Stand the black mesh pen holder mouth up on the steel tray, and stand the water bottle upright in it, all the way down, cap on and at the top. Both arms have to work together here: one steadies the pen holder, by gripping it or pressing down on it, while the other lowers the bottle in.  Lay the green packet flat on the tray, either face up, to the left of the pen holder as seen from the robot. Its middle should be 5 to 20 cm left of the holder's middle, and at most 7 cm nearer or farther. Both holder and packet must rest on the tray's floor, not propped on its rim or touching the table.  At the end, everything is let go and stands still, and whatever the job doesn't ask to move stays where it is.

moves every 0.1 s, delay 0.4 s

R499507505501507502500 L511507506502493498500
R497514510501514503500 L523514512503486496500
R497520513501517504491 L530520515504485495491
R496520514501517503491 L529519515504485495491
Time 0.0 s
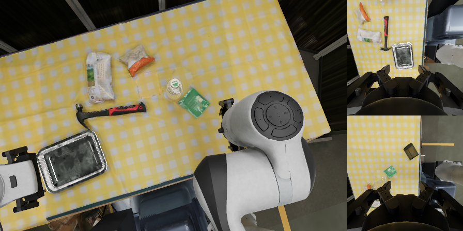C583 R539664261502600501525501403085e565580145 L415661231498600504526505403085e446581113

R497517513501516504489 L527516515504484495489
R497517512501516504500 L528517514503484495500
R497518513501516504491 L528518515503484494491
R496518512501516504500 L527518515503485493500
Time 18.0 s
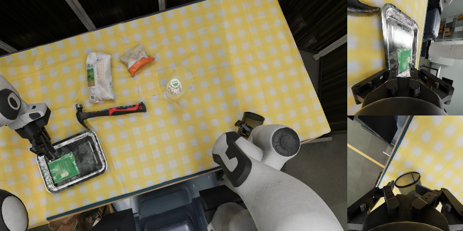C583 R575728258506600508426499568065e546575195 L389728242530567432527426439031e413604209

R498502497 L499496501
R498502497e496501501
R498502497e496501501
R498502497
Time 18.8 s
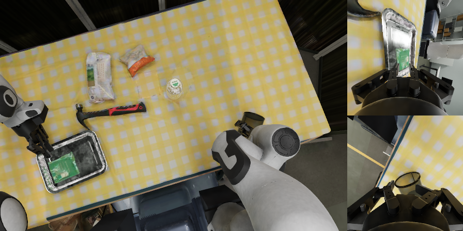C583 R575728258506600508426499568065e544575195 L388725243530567432527426439031e413604209

R498502497
R498502497
R498502497
R498502497
R498502497
R498499497499500501520
R498496497499500501520
R498486498499500500519
R501476503500500499510
R500473507500496500500
R501476509500492500500
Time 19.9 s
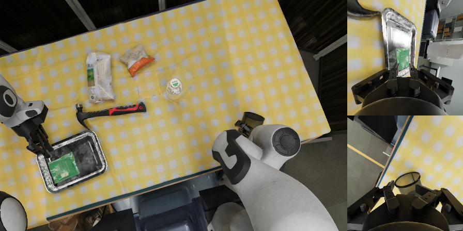C583 R575727258505600507426499568070e542576194 L388725243530567432527425439031e413604209

R503485510500488501500
R503491510500487500500
R501495510501489500500
R501497506501494500500
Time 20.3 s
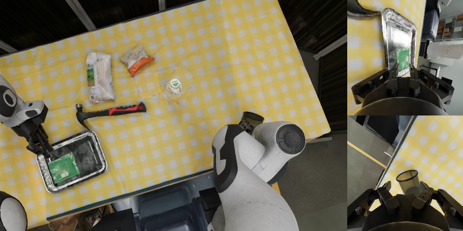C583 R575719259506600506424500565085e531577185 L388725243530567432527425439031e413604209

R501497506500495501500
R501497507500492500500
R501496509500491500500e500500504
R502496507500492500500e499501503
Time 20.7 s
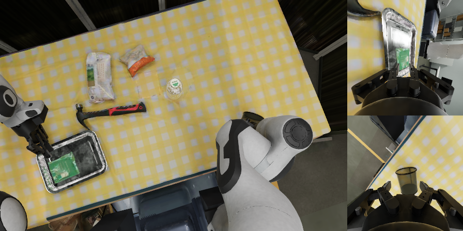C583 R576716263505600508414500551085e531577183 L388725243530567432527425439031e413604209

R501496506500494501500
R501497504
hold
hold
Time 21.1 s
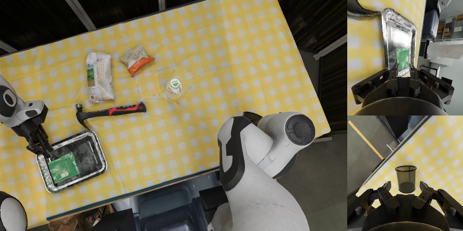C583 R576715265504600507409500541085e532577184 L388725243530567432527425439031e413604209

hold
hold
hold
hold
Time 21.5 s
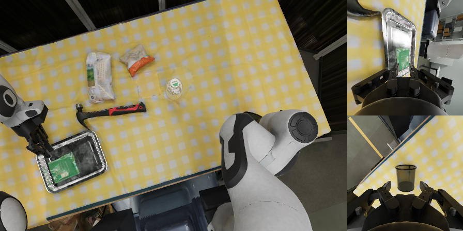C583 R577714266503600508407500538085e533577186 L388725243530567432527425439031e413604209

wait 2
R499510500
R498519500
R499518499
R501514500
R500511500
R498511500
R501510499
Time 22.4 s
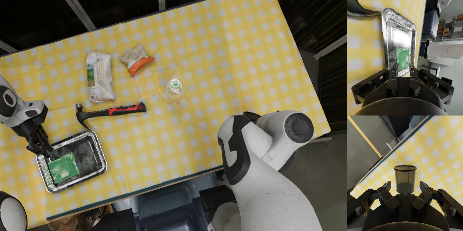C583 R576719266502600508407499538085e537576189 L388725243530567432527425439031e413604209

R501508500
R500508500
R501507500
R501507499
